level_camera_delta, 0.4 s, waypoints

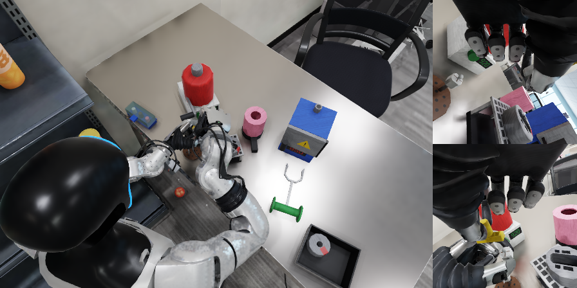R -47 606 358, -68 70 22, -32 -2 -95, 11, tips 15 -91 134, 14 -116 132, 15 -88 86, 26 -92 78, 38 -100 70. L -31 662 356, 98 21 -6, 6 1 100, 14, tips 7 89 128, 7 120 127, 11 95 81, 26 99 78, 41 102 69. Camera 781, 0 89 45, 100 0 0

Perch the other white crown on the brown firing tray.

R500500500500500500489t500500500i500500500l500500500 L470523502500497504486t500500500
